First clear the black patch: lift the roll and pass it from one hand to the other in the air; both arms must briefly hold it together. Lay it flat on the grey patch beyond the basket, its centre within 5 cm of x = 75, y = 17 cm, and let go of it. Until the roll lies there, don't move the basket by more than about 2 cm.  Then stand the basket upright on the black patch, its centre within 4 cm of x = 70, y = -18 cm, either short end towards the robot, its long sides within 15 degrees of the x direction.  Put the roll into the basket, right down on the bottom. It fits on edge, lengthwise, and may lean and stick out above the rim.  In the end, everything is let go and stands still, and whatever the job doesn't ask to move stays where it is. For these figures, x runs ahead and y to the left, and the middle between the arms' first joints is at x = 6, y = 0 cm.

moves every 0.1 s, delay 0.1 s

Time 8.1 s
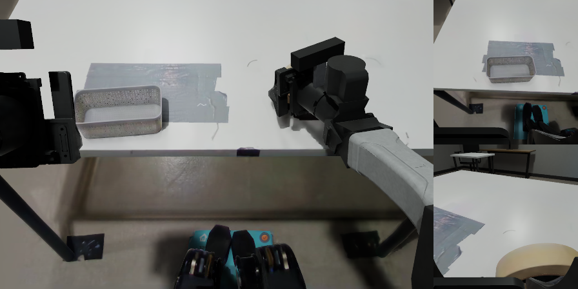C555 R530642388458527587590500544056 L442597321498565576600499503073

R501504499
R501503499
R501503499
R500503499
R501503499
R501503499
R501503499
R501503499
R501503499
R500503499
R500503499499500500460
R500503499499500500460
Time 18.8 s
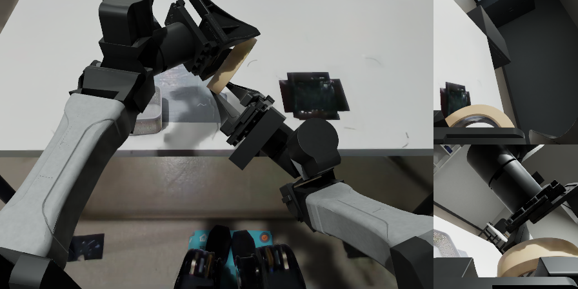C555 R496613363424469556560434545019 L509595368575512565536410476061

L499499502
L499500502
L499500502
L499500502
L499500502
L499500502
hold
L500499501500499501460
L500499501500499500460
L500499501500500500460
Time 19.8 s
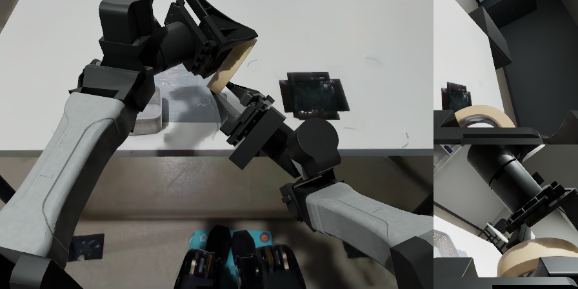C555 R495613363424469556560435546019 L509595368574514566537410477028

L500498500500500500471
L501499499500500500476
L501499499500500500476
L501499499500500500476
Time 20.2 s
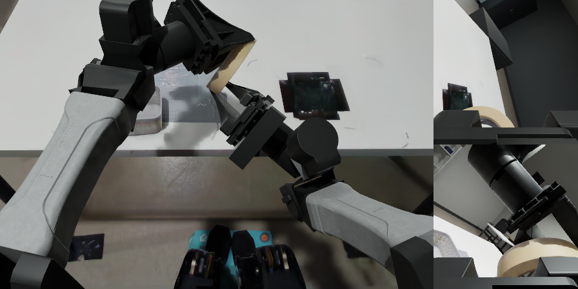C555 R495613363423469556560435546019 L509595369573514566538410477024

L501498498
L501498498
L501498498
L501498498
L501498498
L501498498
L501499498
L501499499
R501500499501500500538 L501499499
R501500500501500500538 L501499499
R501500499500500500534 L501498499
R500501499499499501513 L500496500
R500503499 L498494501
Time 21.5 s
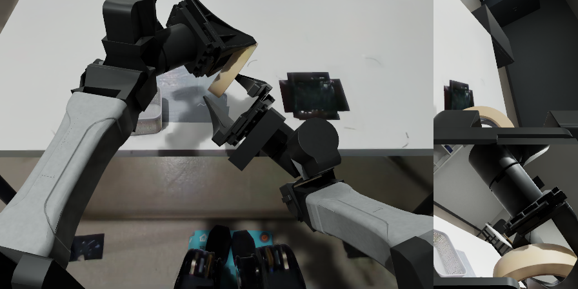C555 R496612363424468556560433543057 L510596368574516566538410479024

R500503499497499501500 L497493502503500499490
R500503499497499501500 L497493502503500499490
R500504500497499501500 L497493502503500499490
R499504499496499501500 L497493502503500499490
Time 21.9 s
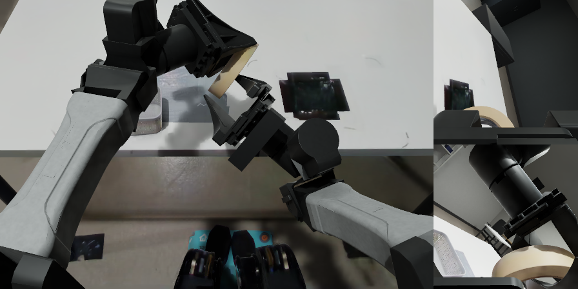C555 R496612363424468556560432543057 L510596368574516566538410479024

R500504499496499502500 L497493502503500499490
R506507495496499502500 L497493502503500499490
R512510490496499502500 L498493501503500499490
R523514482494499502500 L496497504504499501490
R531518476492499501500 L493501508506499504490
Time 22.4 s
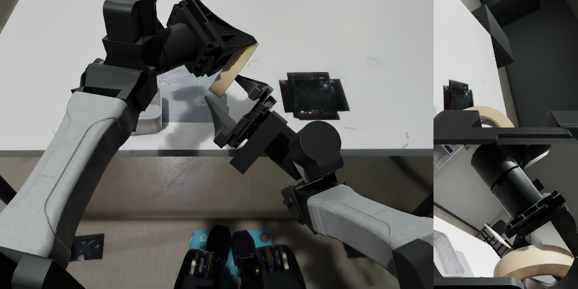C555 R497612360424468556560432542057 L510596368574516566538410479024

R532517479492499501500 L491502509506498505490
R533511481486501502500 L483508518509496511490
R530508481480502503500 L475515524512494516490
R527509480473502503500 L469521530514492521490
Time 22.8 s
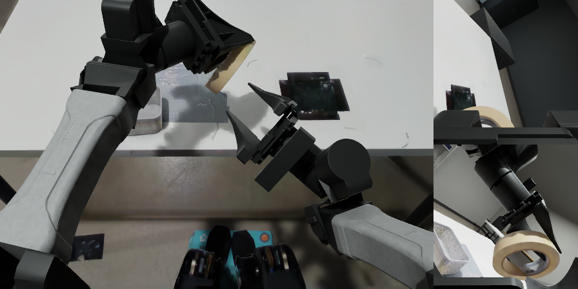C555 R507612354425471560561434545057 L507596371572515567543414472024

R527513484469503502500 L466527532514490523490
R527523488464505501495 L465529533513490525490
R527535490460506501495 L466530532513490525490
R527540490458506500500 L466527532514490526490
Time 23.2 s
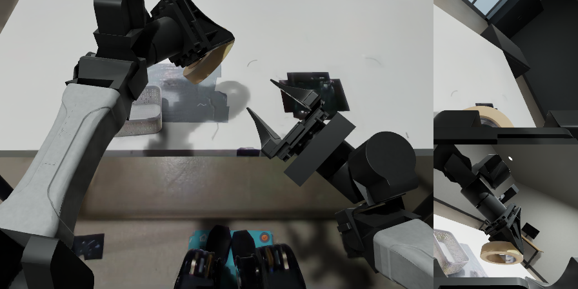C555 R515604347428480566564444552049 L499603381563519575562429466024

R528538490458506501500 L465526531515490526490
R528532488459507501500 L464524532515490526490
R528527486460507502500 L463523534516490526490
R527526483460507502500 L464520537517490526490
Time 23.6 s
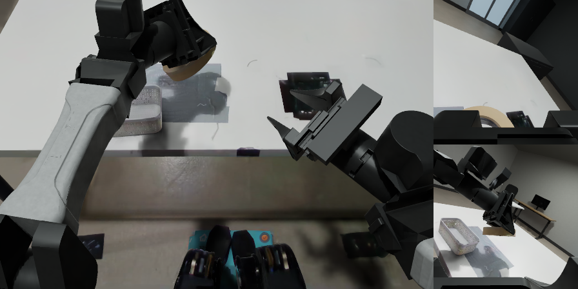C555 R523605344432500573567460562051 L490612389553523582578449464024

R528527481460507502500 L464518538518490526490
R526529480461507502494 L468514538518491524490
R523530480463506502494 L471510535517492522490
R519529480467505502500 L475505531516492519490
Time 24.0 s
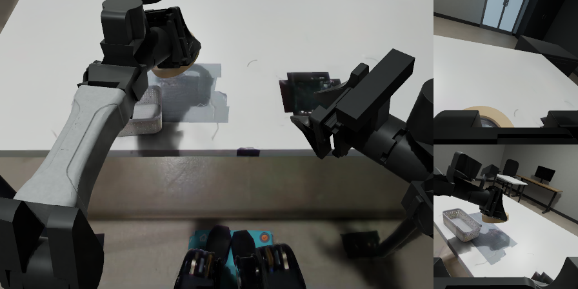C555 R531604341437519576572476565041 L483621399542523588589471465024

R512529484474504503500 L480498521513494514490
R510528486477503503500 L483495518511495512490
R508526487478503503500 L485493517511495510490
R509519489480503503500 L485494518510495510490
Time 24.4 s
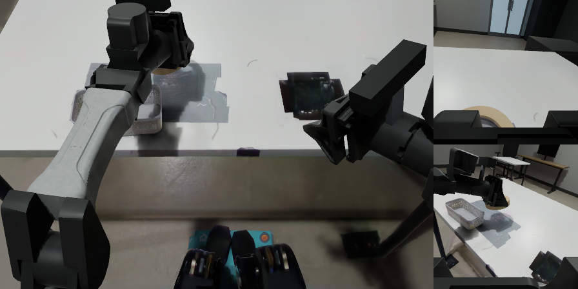C555 R534607337440531574573485566045 L480623404537520591593484466024

R508515492483503504500 L486498516509496509490
R507519494483503504500 L487500514507496508490
R506523494483503503500 L488501512506496508490
R505523495483502503500 L488499512506496507490
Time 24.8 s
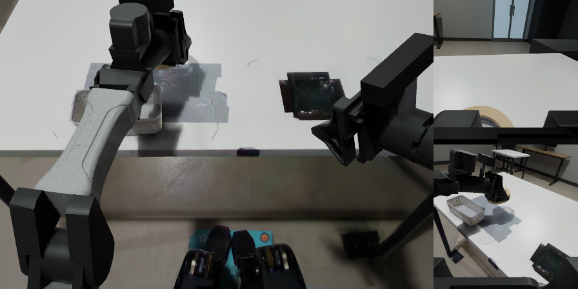C555 R536605335441534573575489566045 L478625408534518592594491467024

R505520495484502503500 L488497512507496507490
R505519497485502504500 L489496510507497506490
R504519497487502504500 L490496508506497505490
R502520498488502504500 L491495506505497504490
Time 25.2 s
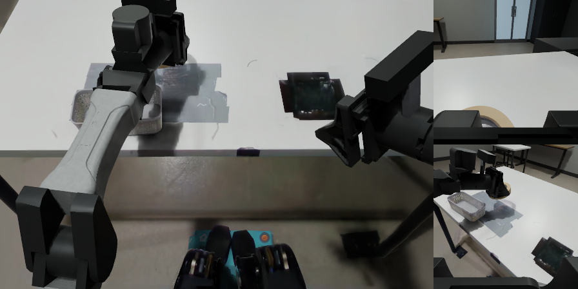C555 R538605334441538572575492566045 L477626410532517593595495468023

R501519499489502503500 L491494505504497504490
R500519499489502503500 L492494505504497503490
R501518500489502503500 L492495504504498503490
R501517500490502504500 L492496504503498503490
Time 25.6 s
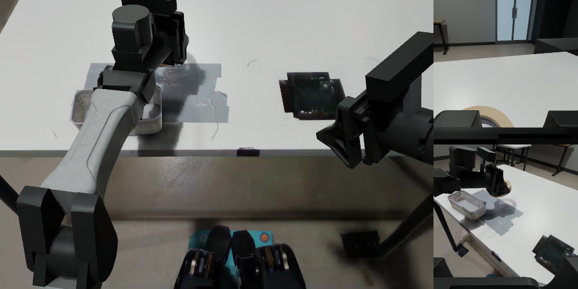C555 R538606334441539571575493566045 L477625410532516594595496469023

R500517501490502504500 L493497504503498503490
R500517500491502504500 L493497504503498503490
R501517501491502503500 L493498503502498503490
R501517501491502503500 L493498503502498502490
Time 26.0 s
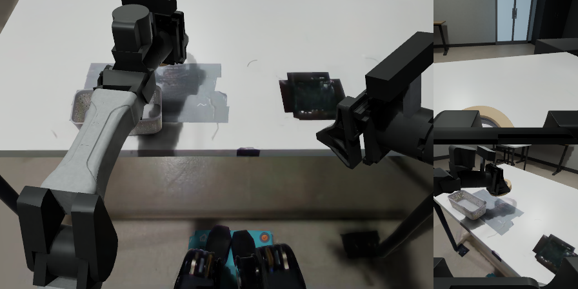C555 R538606334441539571575493566045 L477625410532515594595497468023

R501517501491502503500 L493498503502498502490
R501517501491502503500 L493498503502498502490
R501517501491502503500 L493499503502498502490
R501515500491502503500 L493498503502498502490
R501511499493501502500 L493498503502498502490
R500505498496501502500 L493498503502498502490
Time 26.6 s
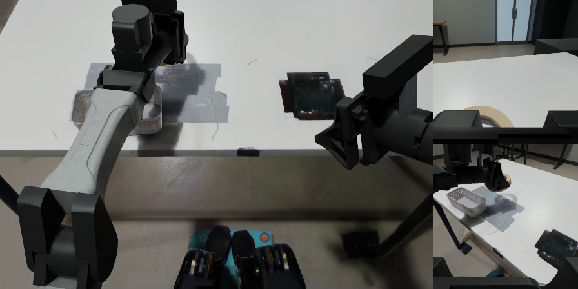C555 R538610334442543569576499565045 L477625410532515594595497468023

R499501498 L493498503502498502490
L493498503502498502490
L493498503502498502490
L494498503502498502490
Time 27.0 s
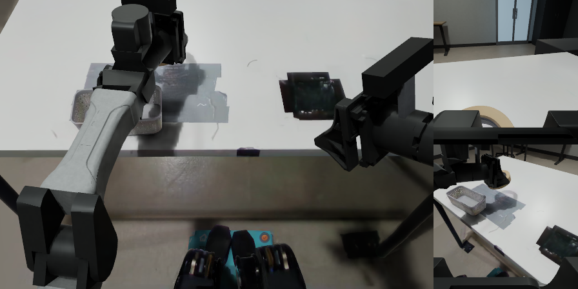C555 R538610334442543569576500564045 L476625411531515594595498469023

L497498502
L499498501
L501498500
L502498500
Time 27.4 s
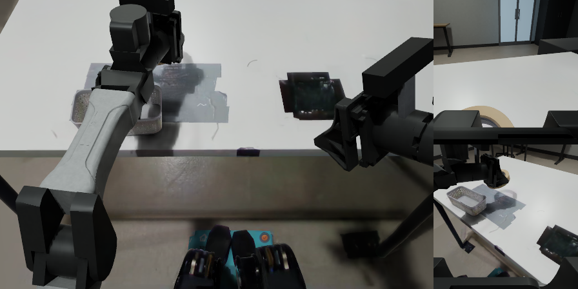C555 R538610334442543569577501564045 L475625411529515594596499471023

L502499500
L502499500
L503504499499501501490
L504509499498502501490
L505521499495503502490
L507532499492504503490
L507538498490504503490
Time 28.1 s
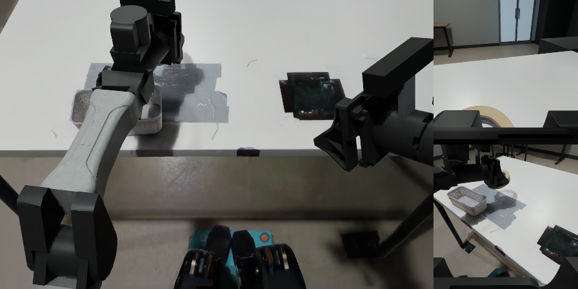C555 R538610334441543569576501564045 L474627412529516594596500471023

L507541496488503503490
L507539494488503503490
L507534494490503502490
L506522494492503502490
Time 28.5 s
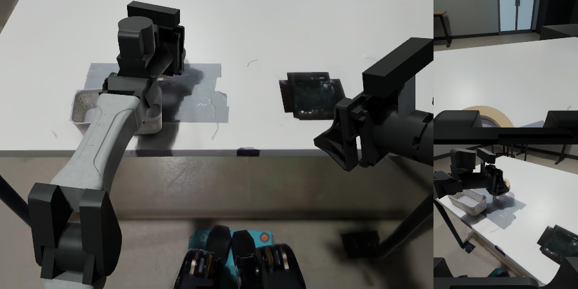C555 R538611334442543569576501564045 L474639412529525592595500470023

L506519494493503501490
L507518494493503501490
L507516493494502501490
L507517493494502501490
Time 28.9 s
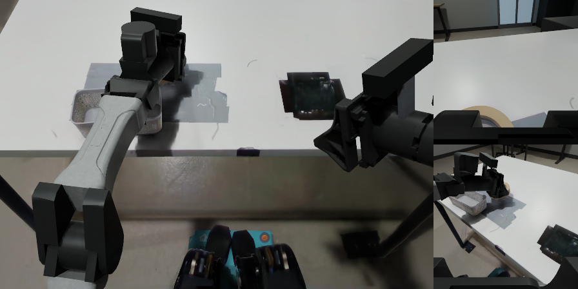C555 R538611334442544568576501564045 L474642412529529591595501470023

L506518493494502501490
L505520493493502501490
L505523493492502501490
L505525493492502501490
L505525493492502502490
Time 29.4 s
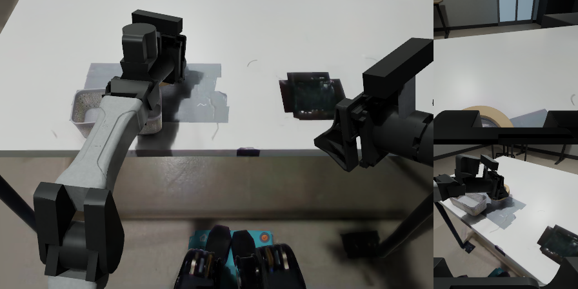C555 R538610334442543569576501564045 L474645412529531591595500470023

L505518493494502501490
L505512494495502501490
L505508494496502500490
L505508494496502500490
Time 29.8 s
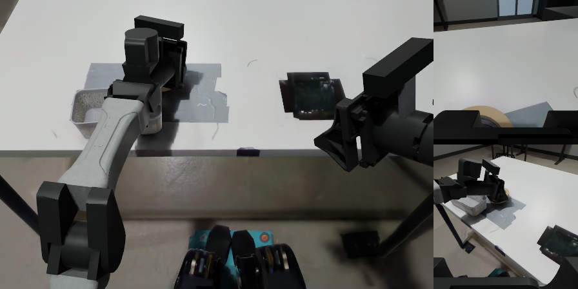C555 R538610334441543569576501564045 L474648411528534590595501470023

L505508494496502500490
L506507494496502500490
L506507494496502500490
L506508494496502500490
L506507495496502500490
L506507495497502500490
L505507495497502500490
L505507495497502500490
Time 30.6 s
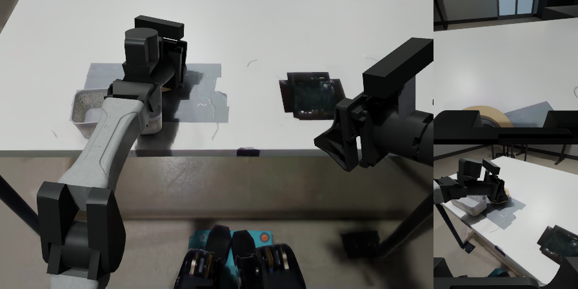C555 R538610334441543569576501564045 L474648411528534590595501470023

L505507495497502500490
L506507494497502500490
L506507494497502500490
L506507494497502500490
L506507494497502500490
L506507494497502500490
L505506495497501500490
L505501496
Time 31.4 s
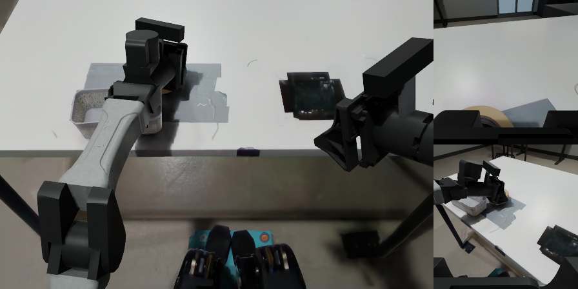C555 R538610334441543569576501564045 L474650411528535589595501469023

L504500496
L505500496
L505500496
L504500496
L504500496
L505500496
L505500496498501500515
L505500496498501500515
L504500496498501500515
L504500496
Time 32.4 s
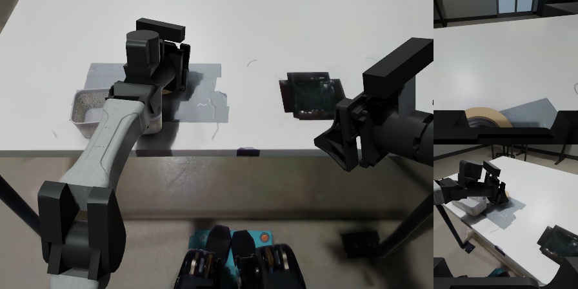C555 R538610334441543569576501564045 L474650411529535589595501469039

L504500496
L503500497
L503500497
L504500496
L504500496
L503500496
L504500496
L504494496499501499500
L503488495
L501474490501501498500
L498459484
L486449470499500499505
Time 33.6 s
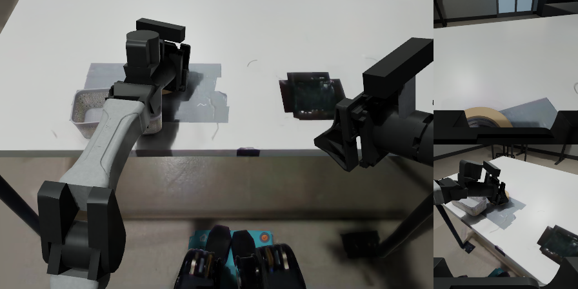C555 R538610334441543569576501564045 L474649409529537589595501469038

L476440461498499499505
L467450459496496499505
L459465464495493498500
L458486468493492498500
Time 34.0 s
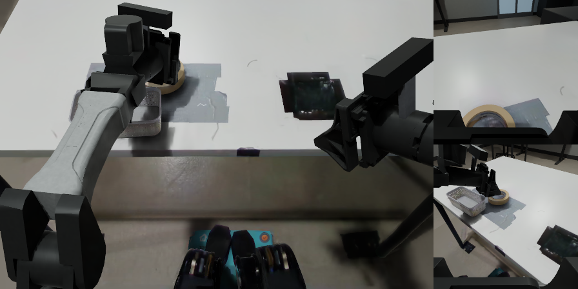C555 R538610334441543569576501564045 L466631400526534590596501472043

L460505468489491498500
L463511468488491498500
L465507468488490497500
L463498467490490497500
